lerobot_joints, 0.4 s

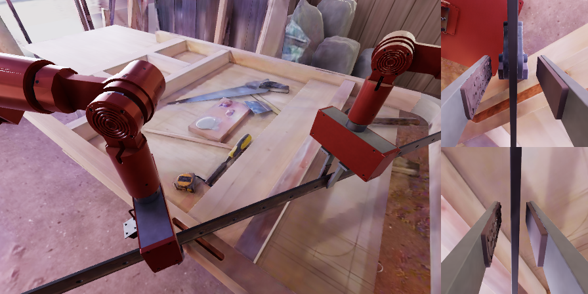R joints 19 68 -13 -79 108 88 121, 448 -274 105, -1 0 -100, -92 -40 1, 22. L joints -27 93 4 -95 64 -83 -29, 287 103 107, 1 0 -100, 92 40 1, 42. Torso joints 600. Base. Camera 108 -2 532, 73 0 -68, 0 -100 0
{"right_j1.pos": 18.8, "right_j2.pos": 68.2, "right_j3.pos": -13.1, "right_j4.pos": -78.7, "right_j5.pos": 108.5, "right_j6.pos": 88.1, "right_j7.pos": 120.9, "right_grip.pos": 23, "left_j1.pos": -27.3, "left_j2.pos": 92.8, "left_j3.pos": 3.7, "left_j4.pos": -95.0, "left_j5.pos": 63.7, "left_j6.pos": -82.9, "left_j7.pos": -28.7, "left_grip.pos": 44, "t1.pos": 600.0, "forward.pos": 0.0, "left.pos": 0.0, "turn_left.pos": 0.0}

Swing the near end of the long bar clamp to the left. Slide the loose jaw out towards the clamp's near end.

{"right_j1.pos": 17.9, "right_j2.pos": 68.1, "right_j3.pos": -13.6, "right_j4.pos": -79.1, "right_j5.pos": 107.8, "right_j6.pos": 87.0, "right_j7.pos": 121.2, "right_grip.pos": 22, "left_j1.pos": -26.3, "left_j2.pos": 92.9, "left_j3.pos": 4.6, "left_j4.pos": -95.8, "left_j5.pos": 64.8, "left_j6.pos": -81.8, "left_j7.pos": -29.2, "left_grip.pos": 43, "t1.pos": 600.0, "forward.pos": 0.0, "left.pos": 0.0, "turn_left.pos": 0.0}
